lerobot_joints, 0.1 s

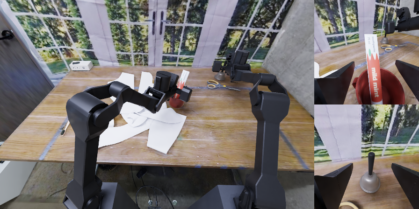R joints -10 144 114 13 0 0, 694 -378 115, 94 -17 -30, -18 -98 -1, 77. L joints -32 118 67 37 1 0, 486 -62 123, 81 -53 -25, -54 -84 0, 81. Camera -52 28 541, 69 2 -72, 2 -100 -1
{"right_j1.pos": -10.4, "right_j2.pos": 144.1, "right_j3.pos": 113.5, "right_j4.pos": 13.4, "right_j5.pos": -0.4, "right_j6.pos": 0.3, "right_grip.pos": 89, "left_j1.pos": -32.4, "left_j2.pos": 118.5, "left_j3.pos": 66.9, "left_j4.pos": 37.0, "left_j5.pos": 0.5, "left_j6.pos": -0.2, "left_grip.pos": 94}

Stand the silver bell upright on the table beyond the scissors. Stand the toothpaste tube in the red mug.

{"right_j1.pos": -10.4, "right_j2.pos": 132.0, "right_j3.pos": 97.8, "right_j4.pos": 17.4, "right_j5.pos": -0.3, "right_j6.pos": 0.4, "right_grip.pos": 93, "left_j1.pos": -32.6, "left_j2.pos": 107.2, "left_j3.pos": 59.2, "left_j4.pos": 33.3, "left_j5.pos": 0.3, "left_j6.pos": -0.3, "left_grip.pos": 93}
